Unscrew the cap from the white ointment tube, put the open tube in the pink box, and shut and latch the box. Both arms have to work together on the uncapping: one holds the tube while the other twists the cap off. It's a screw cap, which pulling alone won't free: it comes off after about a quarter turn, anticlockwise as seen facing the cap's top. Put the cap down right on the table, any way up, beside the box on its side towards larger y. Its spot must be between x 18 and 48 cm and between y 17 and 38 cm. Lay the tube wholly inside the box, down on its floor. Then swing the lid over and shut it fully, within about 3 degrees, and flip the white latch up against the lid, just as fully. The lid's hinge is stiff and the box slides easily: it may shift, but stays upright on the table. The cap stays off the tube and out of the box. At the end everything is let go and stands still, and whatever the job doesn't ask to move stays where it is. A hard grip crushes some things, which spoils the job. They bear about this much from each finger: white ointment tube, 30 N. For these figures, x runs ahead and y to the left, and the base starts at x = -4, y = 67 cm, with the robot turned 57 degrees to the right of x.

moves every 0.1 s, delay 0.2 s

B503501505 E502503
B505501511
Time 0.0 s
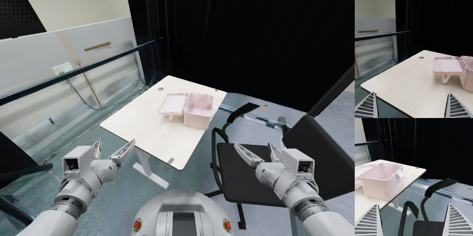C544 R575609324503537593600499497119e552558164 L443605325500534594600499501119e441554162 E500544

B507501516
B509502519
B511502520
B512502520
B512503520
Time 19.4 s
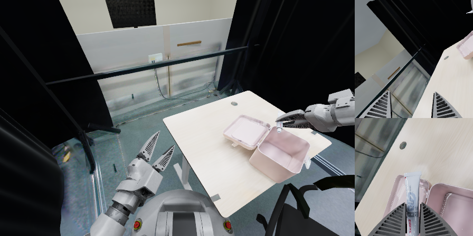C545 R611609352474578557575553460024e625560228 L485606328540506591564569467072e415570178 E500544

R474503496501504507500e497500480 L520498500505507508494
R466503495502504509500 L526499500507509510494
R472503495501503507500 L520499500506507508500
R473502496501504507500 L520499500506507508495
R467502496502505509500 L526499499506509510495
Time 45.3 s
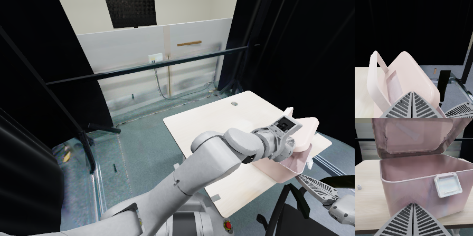C545 R621641306465535587593500537000e591577184 L601602321585540535538501408000e460599268 E500544

R508498501e509498505 L514518485
R512496506e512499508 L511517489499501501500
R514498507 L509519491499501502500
R513497508 L508518491
R512496510 L506514494499501501500
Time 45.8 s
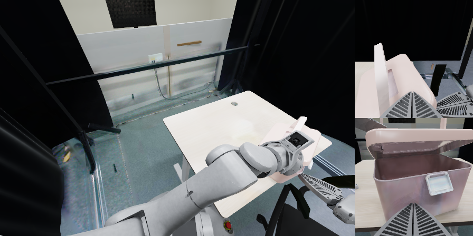C545 R625641306465535587593501537000e594577186 L608611313584543533537501407000e463600265 E500544

R512497511 L505513496e499499503
R511497511 L504511496
R509497509 L503509496499501501500
R506497506e509497505 L502508496
R504497504e508495503 L502506496
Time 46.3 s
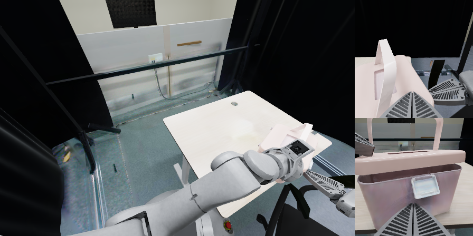C545 R630641310465535587593500537000e597578191 L610617311583545533536501407000e464600265 E500544

R503500502 L502506496
R503500502 L502506496
R502499503 L501507496
R502498503 L501506497e498498505
R502499503 L501505497e498498506
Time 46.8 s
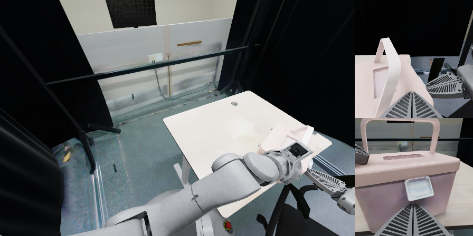C545 R632640312465535587593500537000e600577192 L611620311583545532536501407000e463600265 E500544

R500499502 L500503499
Re504497501 L500502499
L500501498
L501501498
L501502498
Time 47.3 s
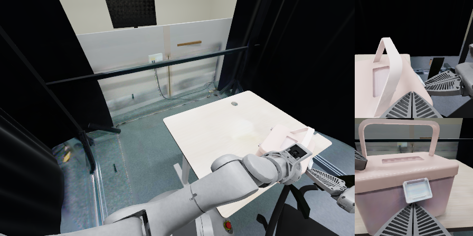C545 R633640313465534587593501537000e601577193 L611621310583545532536501407000e462599266 E500544

L500502499
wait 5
R505498499
R510495498501499500500
R510486497
R509477497
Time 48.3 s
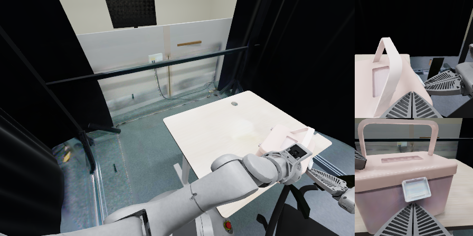C545 R634640312465535587593501538000e602576192 L611621310583545532535500406000e462599266 E500544

R505479494
R502481494e507483490
R499482497e507481489
R499480499
R495483503
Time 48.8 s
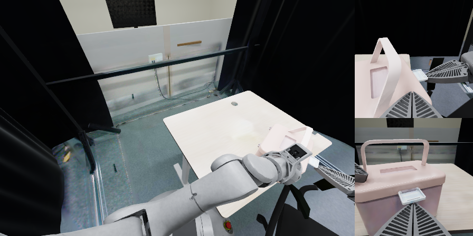C545 R638631310464533587593500538000e604571190 L611621310583545532535500406000e462599266 E500544

R492488505
R492493506
R494497505
R496499505
R497500504
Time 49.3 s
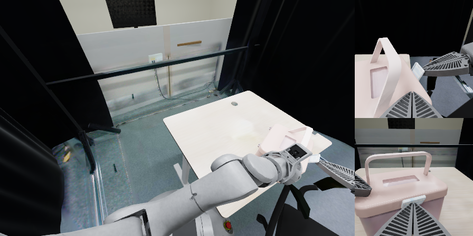C545 R635624312464534587592500538000e605566187 L611621310583545532535500406000e462599266 E500544

R496500503
R495500503
R495501503
R495502503
R496502502
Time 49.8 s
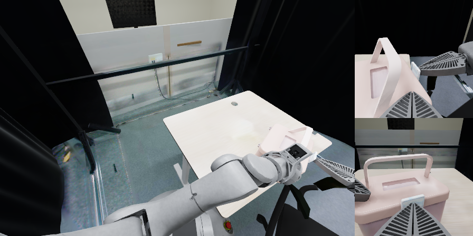C545 R634623314464533587593500538000e605565187 L611621310583545532535500406000e462599266 E500544

R497502500
R497502500
R497502500
R497502499
R497502499
R497502499
R498502499
R498502499
R498502499
R498501499
R498501499
R498501499
R498501500
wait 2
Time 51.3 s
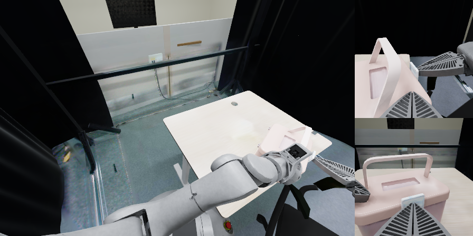C545 R633624315465534587593500538000e605564186 L611621310583545532535500406000e463599266 E500544

R505486484500500500514 L492479496500500501511
R512471468500500500513 L484458493500500501511
R518458465500501500536 L479446493501500499539
R515453470499501500529 L476449493501500499531
R508472482499501500516 L485469497501499499516
R503493492 L496485500
R503498499 L500495501
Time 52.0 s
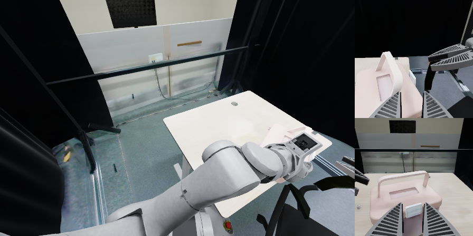C545 R637608304464534587592499539037e604556180 L602606306583547531535500406037e464599267 E500544

R503497500 L501496502
R503497500 L501496502
R503497500 L501495502
R503497501 L500496502
R502498501 L500497502
L500499502
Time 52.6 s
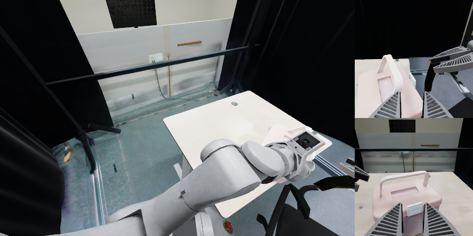C545 R638607302464534587592500539039e604554178 L602603306583546531535500406039e464599266 E500544

hold
hold
hold
hold
hold
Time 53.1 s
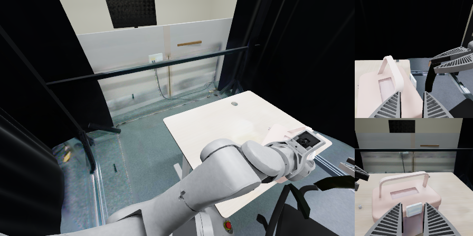C545 R638606302464534587592500538039e604554178 L602603306583546532535501406039e464599266 E500544

hold
hold
hold
hold
hold
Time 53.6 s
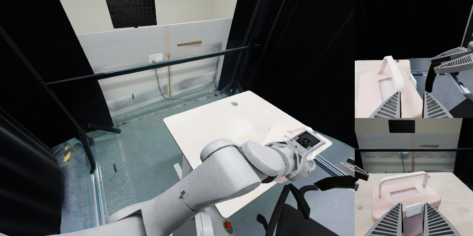C545 R638606302464534587592500538039e604554178 L602603306583546532535501407039e464599266 E500544

hold
hold
hold
hold
hold
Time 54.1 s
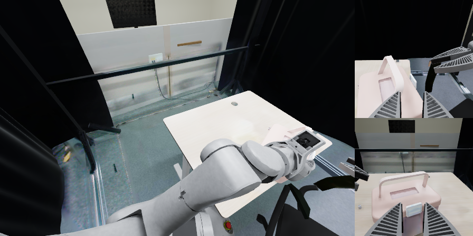C545 R638606302464534587592500538039e604554178 L602603306583546532535501407039e464599266 E500544

done
